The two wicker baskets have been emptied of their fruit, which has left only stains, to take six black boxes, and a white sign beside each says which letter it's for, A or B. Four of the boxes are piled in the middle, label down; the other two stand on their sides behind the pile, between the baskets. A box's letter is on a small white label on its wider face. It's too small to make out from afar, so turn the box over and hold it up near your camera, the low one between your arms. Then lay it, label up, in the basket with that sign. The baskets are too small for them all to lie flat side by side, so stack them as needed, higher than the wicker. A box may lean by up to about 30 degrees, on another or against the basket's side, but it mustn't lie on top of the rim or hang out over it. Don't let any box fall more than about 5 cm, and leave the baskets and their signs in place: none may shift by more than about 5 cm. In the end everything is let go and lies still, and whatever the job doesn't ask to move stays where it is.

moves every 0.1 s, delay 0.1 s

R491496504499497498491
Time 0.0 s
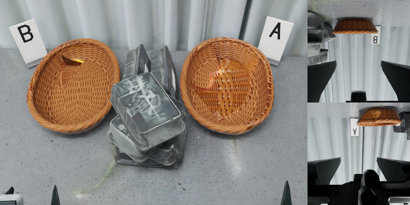C550 R562634309509506599400501509084 L430644315500514599400502500084

R482492508498494495491
R473487512500490492495
R470486514501489491500
R480489509502493494500
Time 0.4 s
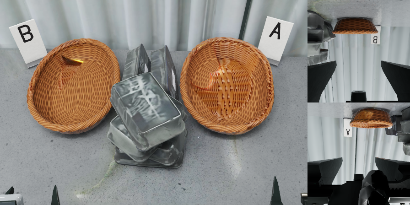C550 R555632313499509600400507499076 L430644315500514599400502500084

R479489509503493494500
R472490512503491492500
R473490511504491493500
R473489512505491493500
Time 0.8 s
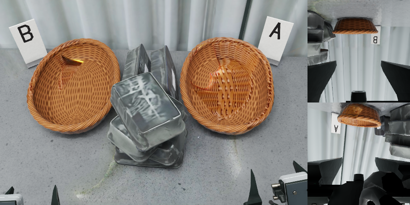C550 R545630317488509599402516487076 L430644315500514599400502500084

R470490514506490492500
R472491512505491493500
R471491512506490494500
R467491514507489493500
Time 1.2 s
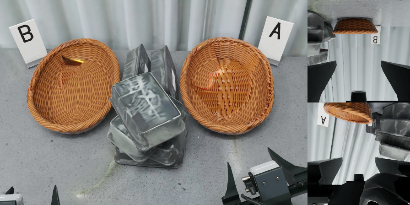C550 R535629322478507597406526477076 L430644315500514599400502500084

R470492511506490494500
R469490511507490494500
R466492513507489494500
R470494511507489494500
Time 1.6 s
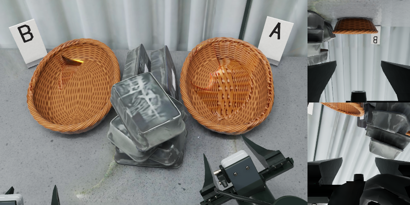C550 R523627328466504594413536467076 L430644315500514599400502500084

R484495505513493477500
R494497500520497459500
R497499499524499447500
R498500499524499445500
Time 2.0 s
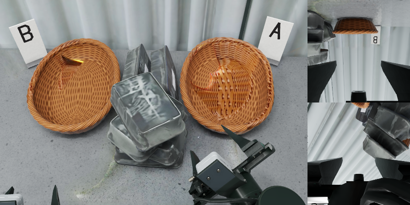C550 R518625330459501591433568470076 L430644315500514599400502500084

R499501499524500444500
R499501500524500444500
R489508505516498464500
R481513508508496484500
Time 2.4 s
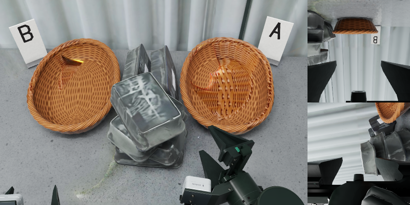C550 R516625330458501591492600495076 L430644315500514599400502500084

R480512508503496496500
R486504506503497500500
R489503506
R491504506501498501500
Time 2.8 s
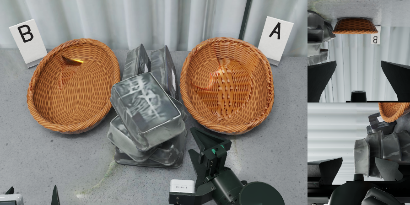C550 R510629333455501589501600499076 L430644315500514599400502500084

R492505506
R493504504
R493504503
R493504503
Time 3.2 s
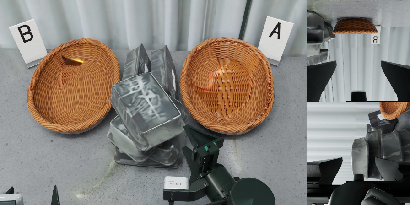C550 R507631336454500589501600500076 L430644315500514599400502500084

R494505504500499501500
R495504504
R497503502
R498501500
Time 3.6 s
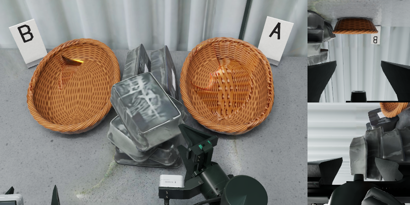C550 R505632337453500588500600500076 L430644315500514599400502500084

R499502499
R499502499
R499502499
R499502499
R500502499
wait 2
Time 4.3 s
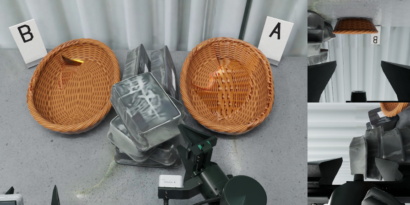C550 R505632337453500588500600500076 L430644315500514599400502500084

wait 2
R494500509 L501499502500502504500
R489499517 L503497504500505508500
R488499520 L504494505500508512500
R489501519 L506491506500509515500
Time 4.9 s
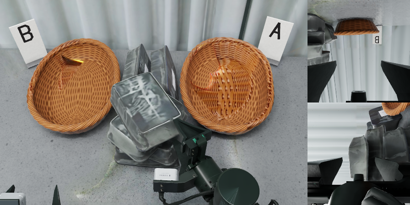C550 R502632341453499588499600501076 L430645316503515599400496504084

R493502514 L507488508502510517500
R496502510 L506481509505511519500
R498502505499499499460 L506480509505512519500
R499502502499499499460 L507480509505512519500
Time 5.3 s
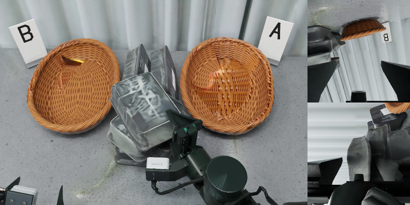C550 R499632346453499588500600501069 L432644319512519597404477517084

R500502501499499499460 L507482509506512519500
R500504500499500499460 L506483509506512519500
R500504500499500499460 L506482509507512519500
R500503500499500499460 L507482509507512519500
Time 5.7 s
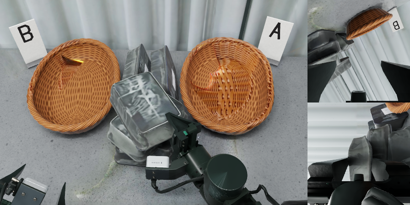C550 R499631346452499588499600501046 L435641322523520595415456529084

R501495499 L507483510507512519500
R502487498 L506484510507512519500
R507478491497496501490 L506485509508512518500
R512470485497494503490 L506485509508512518500
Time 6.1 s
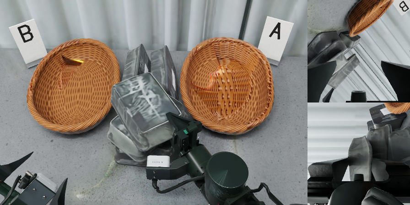C550 R500630346452502588501600498046 L437638325532521592433436538084

R516471478496491506490 L505485509508511517500
R518480473494488506490 L504486508508510515500
R515486476494489505490 L504489506506508512500
R515489475494488505490 L504489506506508511500
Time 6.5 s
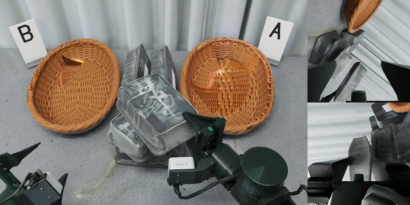C550 R509621337442506581496599490046 L439634328541522589454421541084

R518492471493487506490 L504489507506509512500
R516494472493488506490 L503490507506508511500
R513500471492486505490 L504490507506508511500
R514506469491485504490 L504490507507509512500
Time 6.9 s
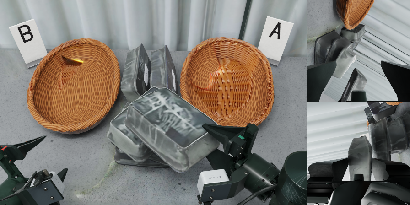C550 R516620329432509573492598480046 L441632330546522586467414540084

R511506473493487504490 L503491506506508510500
R506513476493488503490 L504492505506508510500
R504521478492487502490 L504491506507509511500
R503521479492488502490 L503492506506508510500
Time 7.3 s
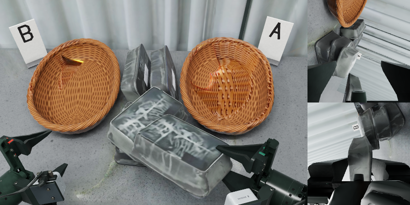C550 R521627319420516559492593465046 L443630332552523582486407535084

R499520484495489501490 L503493505506507508500
R497519489497491500490 L502493504505506507500
R497516492498493500490 L502493504504505506500
R497511493499494500490 L501493504503504505500
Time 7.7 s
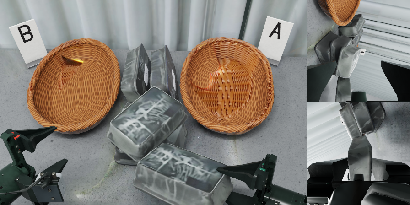C550 R521636315415520550495589456046 L444629333556523580496405531084

R497508494500495500490 L501495503503503503500
R498506495500495500490 L501495503502503502500
R498504496500496500490 L501494503502503502500
R498503496501496500490 L501494503502502502500
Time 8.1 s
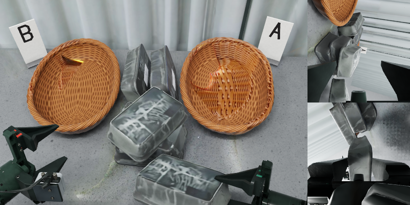C550 R521641313414522545497588452046 L444629334558524578501404528084

R498500497488500507490 L502494504504504505500
R498497498475504514490 L503492506506507508500
R498496499469506518490 L504492506507509509500
R498495499461508522490 L503495503504506505500
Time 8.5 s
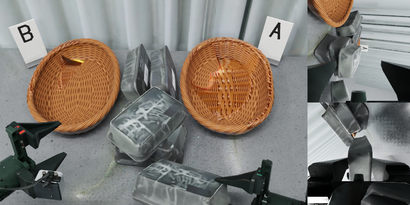C550 R521642313413523544488576436046 L445627336560524576510403523084

R498495499454510525490 L501496501502503502500
R499495498450511527490 L500496501
R499495498448512528490 L500496502
R498495499448512528490 L500495502
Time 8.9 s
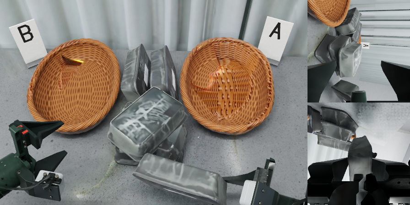C550 R521643313413523544460520410046 L446627336562524575514403520084

R498494499449512528490 L500495502
R499494500449512528490 L500497501
R499494500449512528490
R499494500469506518490
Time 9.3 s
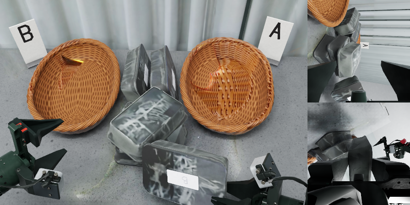C550 R521644312413523544451447431046 L446626336562524574514403520084

R499493500489502508490
R498493500
R498494500503498501490
R499494501504499500490
